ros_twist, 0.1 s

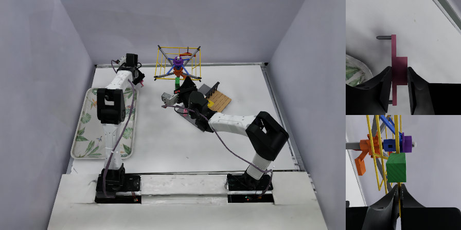R 418 -15 263, 94 35 -2, 2 2 100, 4. L 595 250 65, 65 9 -76, 55 -74 38, 24. Camera -173 54 959, 50 0 -87, -1 -100 0

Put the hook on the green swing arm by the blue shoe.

right_twist: {linear: {x: 0.009, y: -0.037, z: 0.016}, angular: {x: 0.01, y: -0.05, z: 0.27}}
right_gripper: {position: 0.000}
left_twist: {linear: {x: -0.056, y: -0.051, z: 0.021}, angular: {x: -0.57, y: -0.22, z: -0.19}}
left_gripper: {position: 0.000}
